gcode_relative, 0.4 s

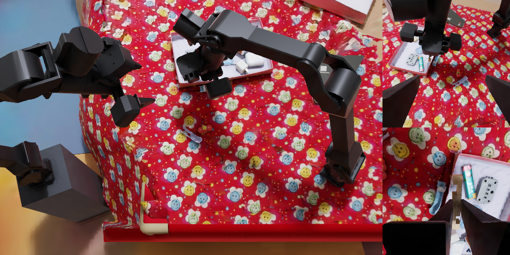R 256 -50 117, 18 15 -97, 92 33 22, 7. L 131 87 285, 27 -70 -66, -93 -38 2, 86. Camera -217 -28 934, 35 2 -94, 0 -100 -2

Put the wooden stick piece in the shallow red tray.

T1 G91 G1 X75.2 Y-15.8 Z-9.9 A2.5 B2.1 C-15.4 S0.0
